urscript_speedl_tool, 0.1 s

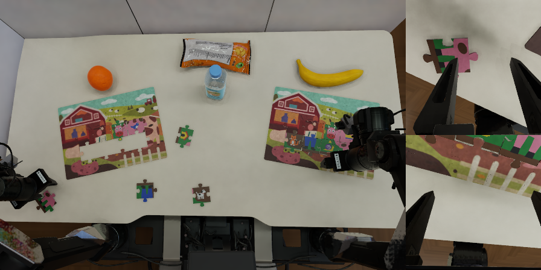R 330 781 72, -1 100 0, 99 1 10, 97. L -490 807 2, 0 100 -1, 77 0 64, 53. Camera 849, -5 98 19, 100 5 0

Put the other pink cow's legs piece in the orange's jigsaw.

speedl(in_tool([0.000, 0.000, 0.000, 0.00, 0.00, 0.00]), a=5) # right
rq_move(0) # right
speedl(in_tool([-0.006, -0.048, 0.009, 0.00, 0.00, 0.00]), a=5) # left
rq_move(118) # left
